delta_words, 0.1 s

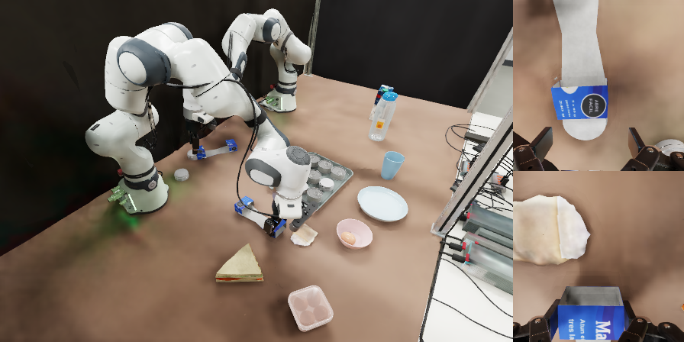R 73 768 617, -12 99 11, -68 0 -74, 70. L -302 746 1072, -14 99 -3, 32 2 -95, 87. Camera 801, 0 64 77, 100 0 0

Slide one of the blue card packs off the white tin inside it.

R right 1 down 10 near 7 tipaway 1 ccw 1 tipleft 1 close 40 L left 14 down 2 near 2 ccw 2 tipright 1 open 1
